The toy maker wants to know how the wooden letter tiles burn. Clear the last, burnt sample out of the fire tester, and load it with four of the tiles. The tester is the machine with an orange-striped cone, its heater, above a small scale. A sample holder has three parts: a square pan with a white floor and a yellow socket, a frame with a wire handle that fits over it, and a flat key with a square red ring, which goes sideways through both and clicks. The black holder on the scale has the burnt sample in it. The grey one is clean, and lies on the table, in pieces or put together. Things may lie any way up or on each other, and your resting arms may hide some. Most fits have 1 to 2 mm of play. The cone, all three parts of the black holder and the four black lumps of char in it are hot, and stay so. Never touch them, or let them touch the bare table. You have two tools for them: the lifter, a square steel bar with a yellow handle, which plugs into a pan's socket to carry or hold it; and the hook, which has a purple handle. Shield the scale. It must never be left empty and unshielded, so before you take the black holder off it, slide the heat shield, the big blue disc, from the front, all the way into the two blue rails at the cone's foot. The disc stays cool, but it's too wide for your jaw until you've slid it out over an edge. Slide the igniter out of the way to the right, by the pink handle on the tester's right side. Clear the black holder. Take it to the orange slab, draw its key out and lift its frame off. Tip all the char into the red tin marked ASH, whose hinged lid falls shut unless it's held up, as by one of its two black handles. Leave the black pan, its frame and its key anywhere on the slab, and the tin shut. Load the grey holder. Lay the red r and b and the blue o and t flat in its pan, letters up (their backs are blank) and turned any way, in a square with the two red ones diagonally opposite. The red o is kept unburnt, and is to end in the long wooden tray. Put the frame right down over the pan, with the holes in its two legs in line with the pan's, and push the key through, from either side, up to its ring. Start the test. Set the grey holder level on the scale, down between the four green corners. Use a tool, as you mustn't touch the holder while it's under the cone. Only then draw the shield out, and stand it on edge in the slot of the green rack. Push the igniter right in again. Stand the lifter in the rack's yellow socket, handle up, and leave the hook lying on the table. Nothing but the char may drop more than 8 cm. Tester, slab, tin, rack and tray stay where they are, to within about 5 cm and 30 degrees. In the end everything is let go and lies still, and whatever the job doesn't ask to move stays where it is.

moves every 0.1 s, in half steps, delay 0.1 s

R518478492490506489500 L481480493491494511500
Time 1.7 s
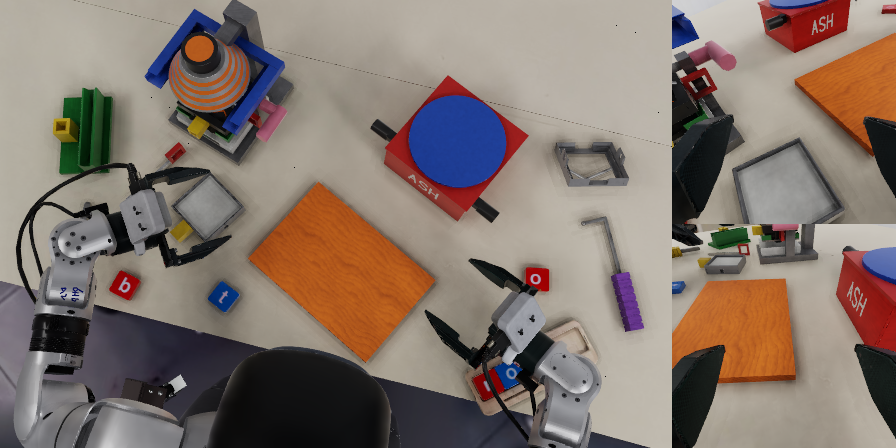C576 R530714283426520564566505575082e548694211 L463709308589528537534516407082e421691245

R535456484477510480500 L460460486482486519500
R545436478471514474500 L450442482477480524500
R546428481471514474500 L452434483476480521500
R549428480471516474500 L452434483475480523500
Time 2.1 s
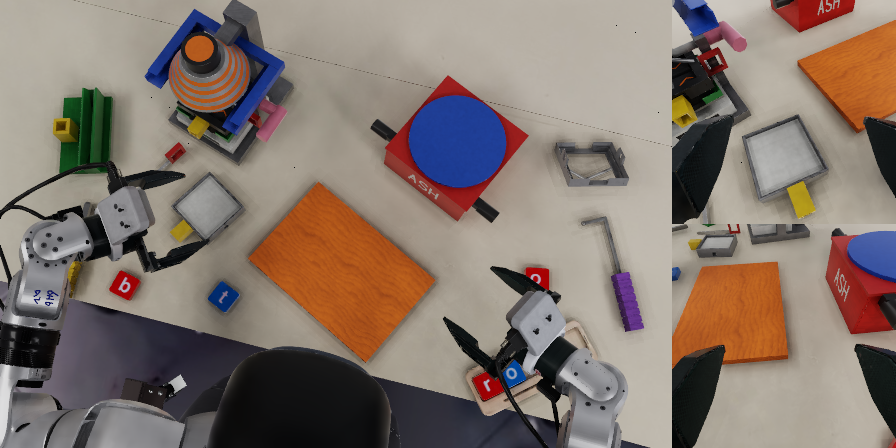C576 R536707280433538564571507571082e554686208 L455704305581544540539511409082e415684242

R549430480470516473500 L450434482475478523500
R552430479471518471500 L447434483477476524500
R553430478471518471500 L444436481477476524500
R555430477472520472500 L444436481477478524500
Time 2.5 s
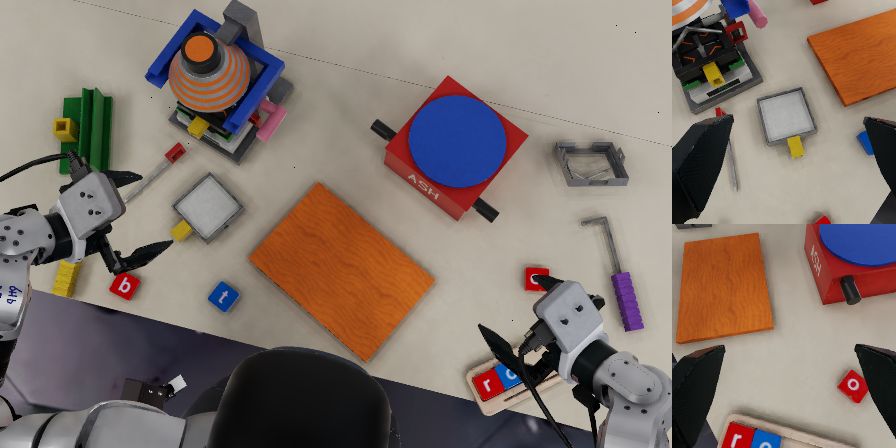C576 R546696276447561559577505563082e561672207 L446694302566562541549505413082e409671241

R555428477472520472500 L444436481477478524500
R539450488484514484500 L454446487483482518500
R524472498495510492500 L465460493487484511500
R515490502503508499500 L473472498493488508500
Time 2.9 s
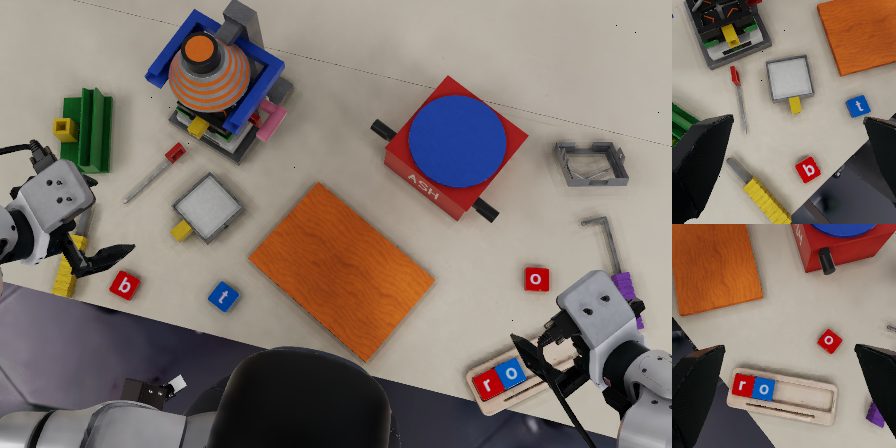C576 R552687272460576551581504558082e563661209 L438685298553577537556501417082e407660242

R512494503 L479478499496490507500
R511494502 L478482501497490505500
R510496503 L480482502497490505500
R508496502 L480484502497490505500
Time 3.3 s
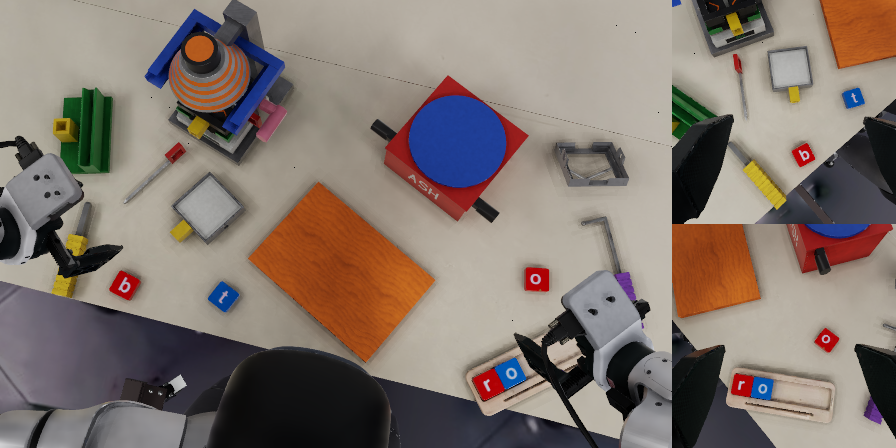C576 R552686272461576552582503557082e563661209 L435682297549580535559499419082e407657243

R506498501 L481484501499492506500
R503498502 L485488503500494504500
L488490505501494503500
L490494506
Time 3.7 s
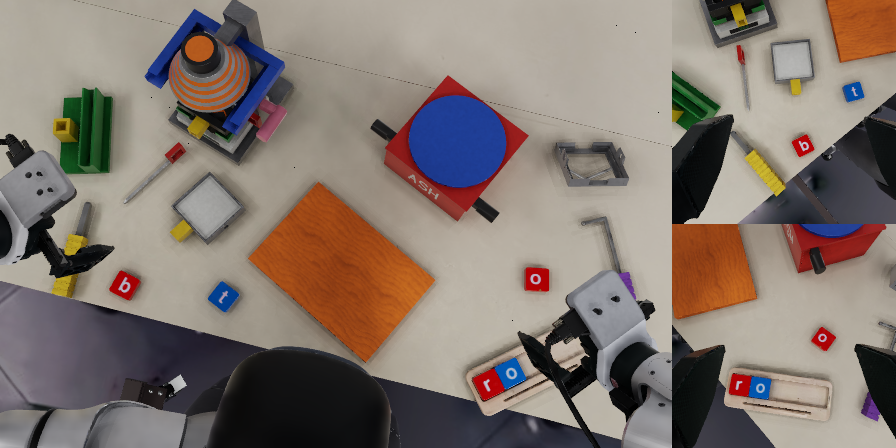C576 R553686272462576553583503555082e563661209 L434680296546582534561499420082e407655243

L491494504
L492496505
L492496505
L492496505
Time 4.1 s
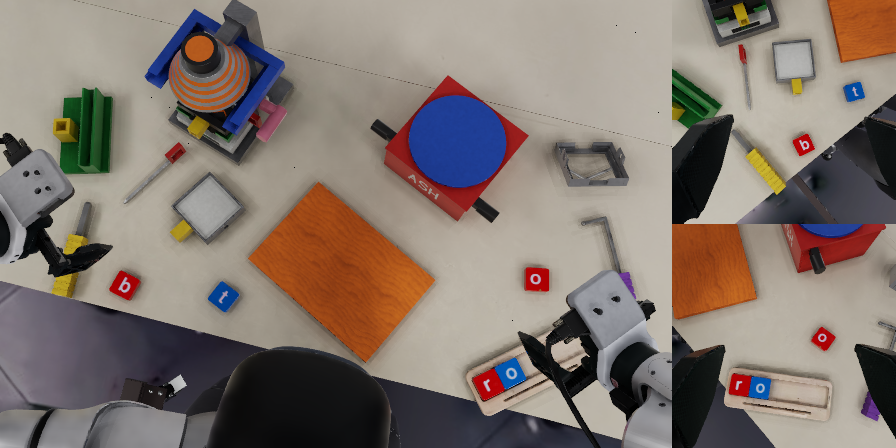C576 R553686272462576553583503555082e563661209 L433680297546582535561499421082e407654243

L496498502
hold
hold
hold
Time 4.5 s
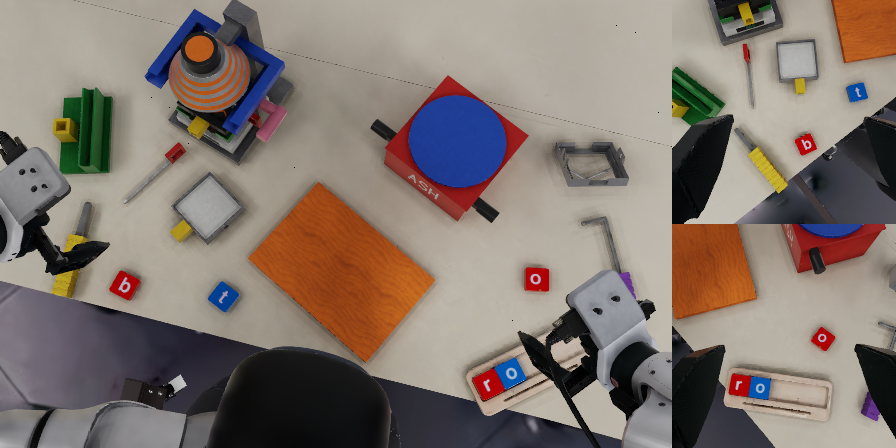C576 R553686272462576553583503555082e563661209 L432679297545582536563500422082e407654243

R531500495500514500500 L484506516500488500500
R560500489500532500500 L468512530500474500500
R584500487501544498500 L457518542498464499500
R590498486500546500500 L455520541498462499500
R560498489500530500500 L471516525497474498500
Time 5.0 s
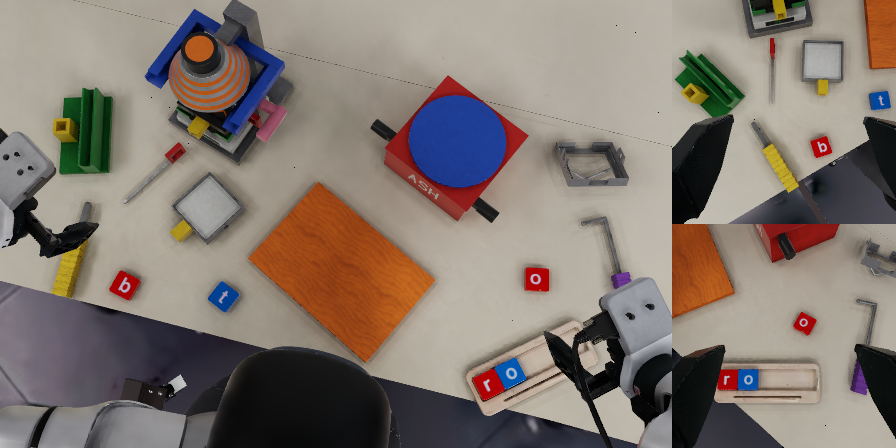C576 R563686271472576559591503540082e563662208 L427681303538582543574502432082e407654245

R560500489500532500500 L472516523497474498500
R565500487500536500500 L469516528497472498500
R555502489500530500500 L477512524499478497500
R551502488500528500500 L477516519497478498500
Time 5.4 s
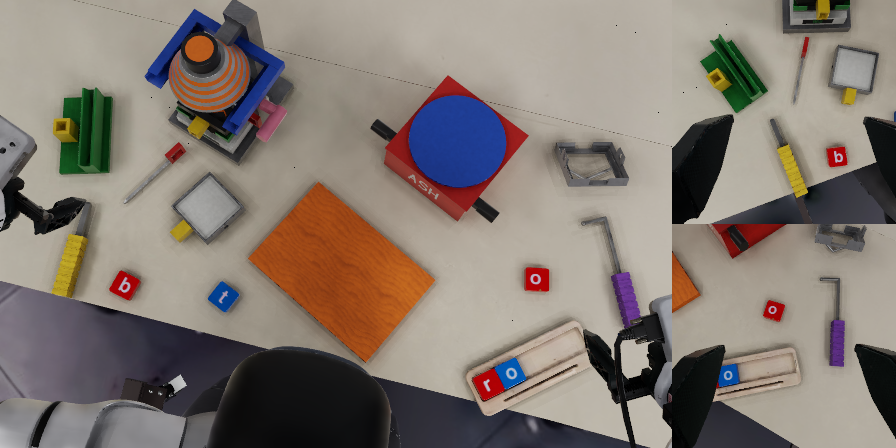C576 R574686270483576563597503522082e563662207 L421683308530582549584501446082e408654248

R548502489498526499500 L479514520498480499500
R549500487498526499500 L479512520497480498500
R540500491499522497500 L484512516497484498500
R524500495501512498500 L485510514498486499500
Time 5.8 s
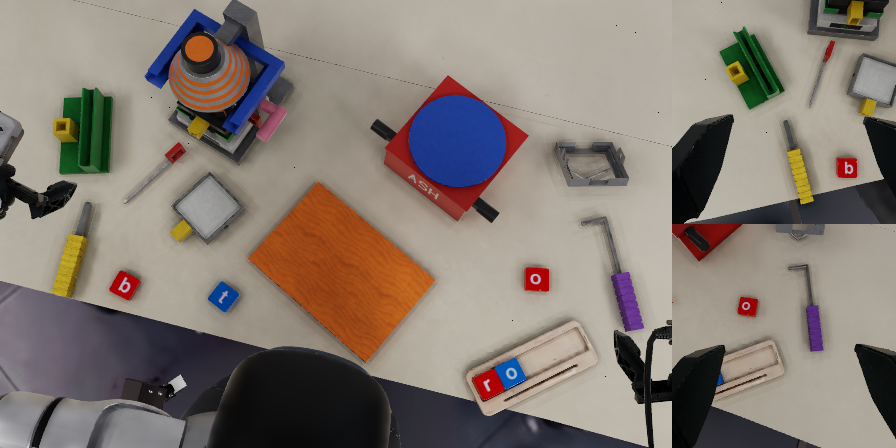C576 R581686268492576564600504507082e563661207 L416685312524582552590501456082e409654250

R511500497 L487510513498486499500
R504502498 L488508512498488499500
L489506510498490499500
L489506510498490499500
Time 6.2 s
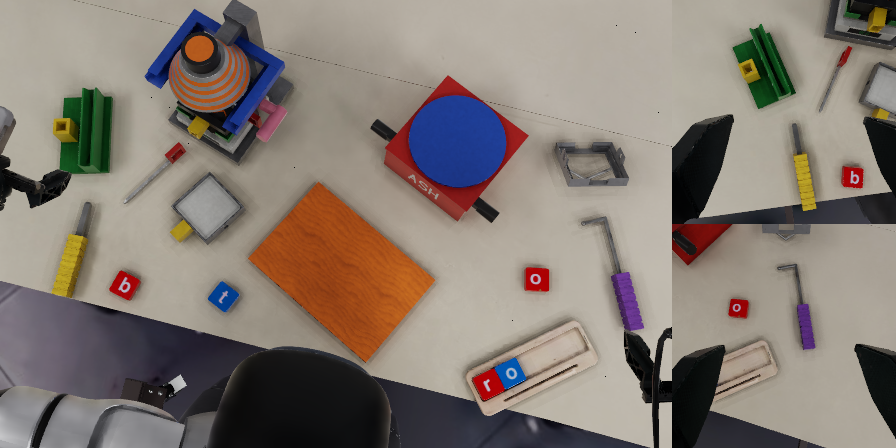C576 R583686268495576565600503504082e563661208 L414687315520582553593500464082e409654252

L491504511500492500500
L493504512500492500500
L496502507
hold
